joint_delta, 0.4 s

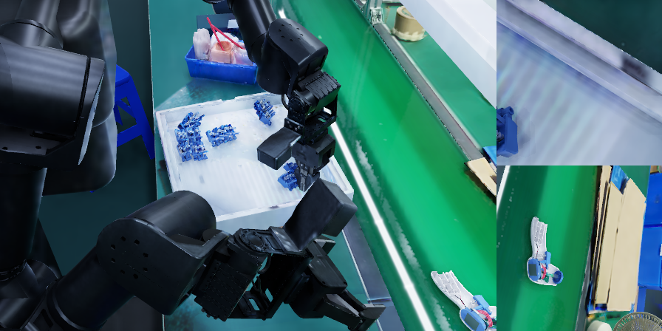R joints 21 -8 -24 -153 13 71 50, 367 -325 206, 81 22 -54, 27 -96 1, 107. L joints -69 26 -102 -100 -17 27 -73, 394 24 48, 0 0 -100, -61 79 0, 0. Camera 161 -708 780, 11 73 -67, 99 -16 -1

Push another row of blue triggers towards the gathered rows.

L528585502373486639500500
